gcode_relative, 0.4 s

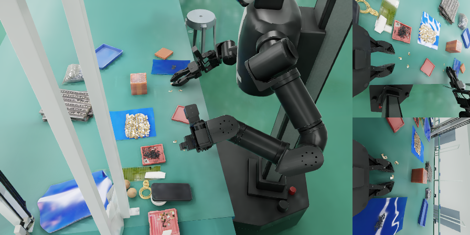R 407 -230 9, 81 37 -45, 42 -91 0, 31. L 247 251 81, 24 -47 -85, -88 -47 0, 33. Camera 159 1028 1083, 12 -68 -73, -98 -18 0

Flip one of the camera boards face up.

T1 G91 G1 X2.4 Y0.3 Z3.6 A0.1 B-0.5 C0.0 S31.4
T2 G91 G1 X0.0 Y0.0 Z0.0 A0.0 B0.0 C0.0 S31.4
